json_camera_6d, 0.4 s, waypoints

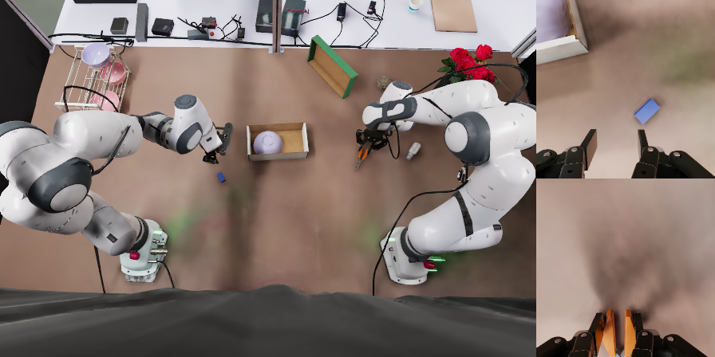R 436 -130 1313, -11 58 80, 91 38 -16, 35. L -210 -91 1201, 12 42 90, -20 90 -39, 46. Camera 1219, -1 -32 -95
{"right": {"position": [0.436, -0.130, 1.313], "rotation": [0.401, -0.714, 0.574, 0.910, 0.385, -0.157], "gripper": 0.035}, "left": {"position": [-0.210, -0.091, 1.201], "rotation": [0.973, 0.132, -0.190, -0.199, 0.898, -0.393], "gripper": 0.046}}

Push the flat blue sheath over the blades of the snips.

{"right": {"position": [0.386, -0.092, 1.278], "rotation": [0.634, -0.575, 0.517, 0.749, 0.622, -0.227], "gripper": 0.000}, "left": {"position": [-0.217, -0.074, 1.200], "rotation": [0.848, 0.357, -0.393, -0.494, 0.802, -0.337], "gripper": 0.046}}
